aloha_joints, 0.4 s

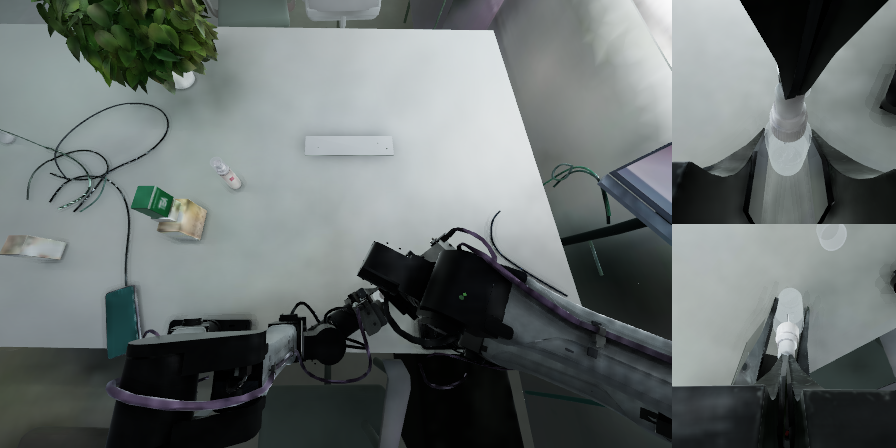R joints 62 74 58 -74 9 107, 95 -121 121, 14 -8 -99, -71 -70 -5, 0. L joints -88 117 30 78 -28 -5, 91 -116 46, 50 -85 -15, -86 -50 1, 31. Camera 90 -1 611, 31 0 -95, -1 -100 0
[-1.537, 2.049, 0.523, 1.356, -0.486, -0.089, 0.35, 1.077, 1.299, 1.015, -1.291, 0.165, 1.875, 0.00]

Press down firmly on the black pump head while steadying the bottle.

[-1.537, 2.048, 0.523, 1.356, -0.486, -0.089, 0.00, 1.048, 1.350, 1.173, -1.448, 0.166, 1.834, 0.00]
